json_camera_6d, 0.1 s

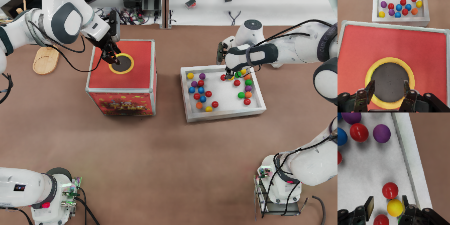R 324 -217 1112, -2 37 93, 17 -91 37, 50. L -216 -233 849, 32 33 89, 10 92 -38, 52. Camera 1027, 2 -38 -92
{"right": {"position": [0.324, -0.217, 1.112], "rotation": [-0.986, -0.163, 0.041, 0.166, -0.914, 0.370], "gripper": 0.050}, "left": {"position": [-0.216, -0.233, 0.849], "rotation": [0.942, -0.215, -0.258, 0.105, 0.918, -0.382], "gripper": 0.052}}

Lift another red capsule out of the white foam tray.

{"right": {"position": [0.321, -0.207, 1.144], "rotation": [-0.986, -0.161, 0.042, 0.165, -0.912, 0.376], "gripper": 0.050}, "left": {"position": [-0.216, -0.233, 0.849], "rotation": [0.942, -0.215, -0.258, 0.105, 0.918, -0.382], "gripper": 0.052}}
